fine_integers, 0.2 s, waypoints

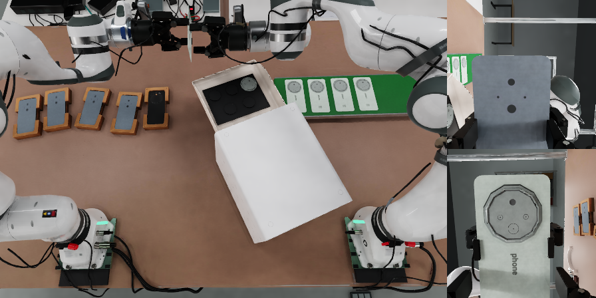R 525 111 400, -1 100 0, -1 0 -100, 89. L 555 118 398, 2 -100 -1, 0 -1 100, 73. Camera -76 3 1047, 35 2 -94, -1 -100 -2
52541,11085,39959,-15693,-62,158,8889,55535,11761,39846,15781,183,108,7318

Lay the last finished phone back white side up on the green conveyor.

52540,11090,39959,-15708,-57,142,8936,55506,11421,40032,15703,135,162,6250
